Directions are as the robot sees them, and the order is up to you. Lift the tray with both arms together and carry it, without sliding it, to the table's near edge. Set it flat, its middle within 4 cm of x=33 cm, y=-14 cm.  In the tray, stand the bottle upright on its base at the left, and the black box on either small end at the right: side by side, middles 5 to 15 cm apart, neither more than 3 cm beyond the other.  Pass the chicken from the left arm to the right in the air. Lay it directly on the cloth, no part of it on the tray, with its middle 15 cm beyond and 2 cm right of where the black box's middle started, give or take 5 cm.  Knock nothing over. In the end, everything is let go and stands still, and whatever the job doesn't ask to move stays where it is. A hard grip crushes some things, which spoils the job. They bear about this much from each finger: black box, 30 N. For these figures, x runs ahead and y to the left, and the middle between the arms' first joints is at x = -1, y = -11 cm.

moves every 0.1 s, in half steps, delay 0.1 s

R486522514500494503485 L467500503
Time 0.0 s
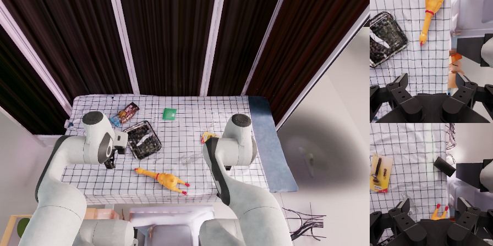C557 R551738354500600499497499400085e549652237 L424738356498600499499499400085e425652238

R474542528498488507485 L435500508
R450580552496478511488 L381502514
R430612570492470516500 L342502520
R416636581490466520500 L318504524
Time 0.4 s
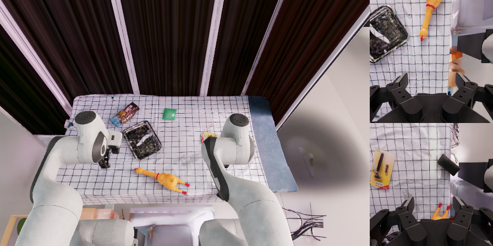C557 R548742358498600500503500400070e550650242 L415737356499600500500500400085e425651239

R414648588490464523500 L312506526
R415648592490464523500 L311506529
R419644597490464523500 L313508530
R421640600492464522500 L313508530497504502500
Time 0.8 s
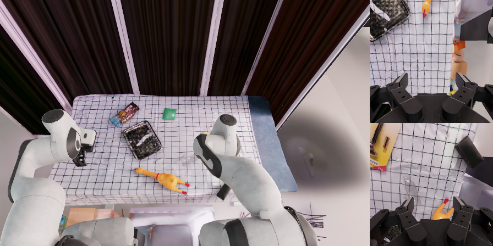C557 R536761369488599496520499402070e551644266 L388737359500600501501501400085e423648246

R422638602494464522500 L311508531495504504500
R435618589496470518500 L311508531495504504500
R447600575498476514500 L311508531495504504500
R467566552499484508500 L337508529495504504500
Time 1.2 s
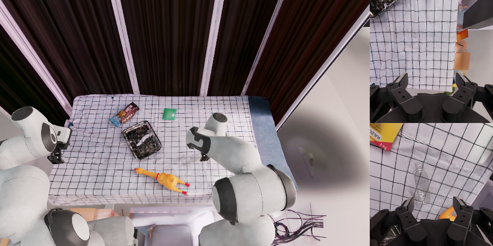C557 R525779380479597491536499407070e547646291 L361737362500600502501502400085e419645259

R480538533499490506500 L363508526494502502500
R488518520501494504500 L416508523
R491506512 L455508520
R493504508 L483506514
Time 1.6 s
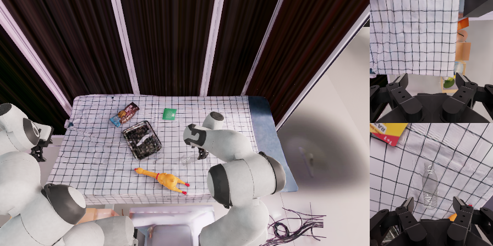C557 R522785385477597489540499409070e545649301 L342738364498600500501500400085e415644272

R494506505 L495504509
R495506504 L498502504
R497508502
R498506501
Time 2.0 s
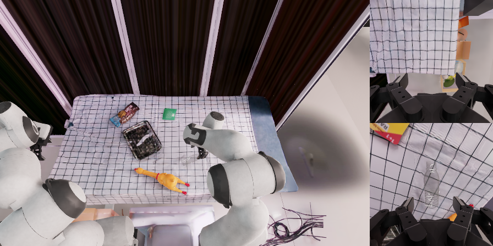C557 R522785385476597489541500409070e545649301 L341738365498600499500499400085e414644275

R501504502
hold
hold
hold
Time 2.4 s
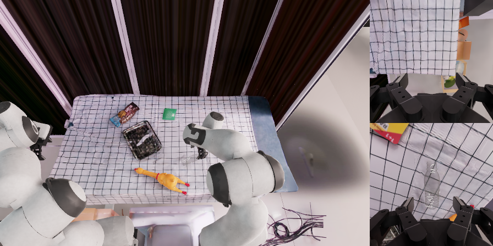C557 R522786385476597489541500409070e545649302 L341738366498600499499499400085e414644275

hold
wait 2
R497508500493500511500
R497516500489500521500
R496530498481500540500
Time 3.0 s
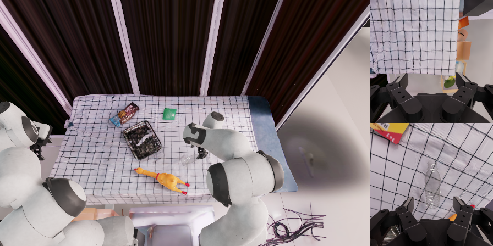C557 R521786386474596489541501409070e545650303 L341738365498600499500499400085e414644275

R499542498474500554500
R501552502470500559500
R502560506470498559500
R495564507477498546500
